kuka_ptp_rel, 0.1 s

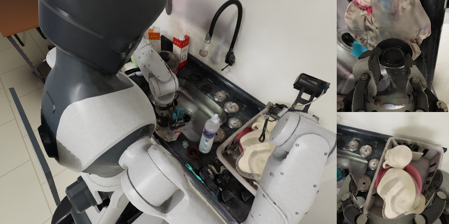R joints -59 -25 104 -121 -15 12 79, 459 -349 325, 80 23 -56, 27 -96 -1, 121. L joints -8 -68 12 -119 9 -7 -78, 243 26 53, 0 -1 -100, -97 25 0, 36. Camera -55 -353 777, 39 45 -81, 77 -64 1

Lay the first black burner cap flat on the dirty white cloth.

L: PTP_REL {A1 0.27, A2 -1.36, A3 0.21, A4 0.85, A5 0.12, A6 0.40, A7 0.16}
L: GRIP(0.0)
